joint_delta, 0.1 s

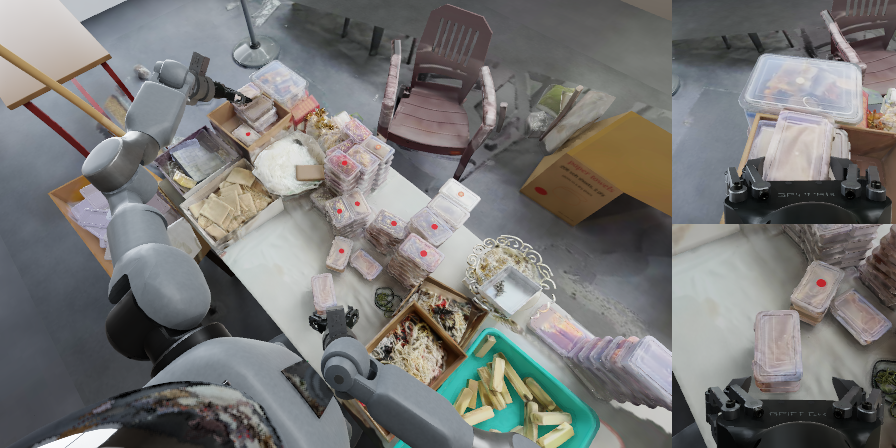R joints -18 65 -72 126 95 -35 67, 228 107 149, 29 42 -86, 81 -58 -1, 88. L joints 45 -16 -14 -35 -49 31 37, 501 854 247, 67 17 -72, 24 -97 -1, 70. Camera 131 -9 1067, 29 30 -91, 72 -69 0

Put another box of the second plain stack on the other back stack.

R526518477491513521504499 L460490513529521500504482
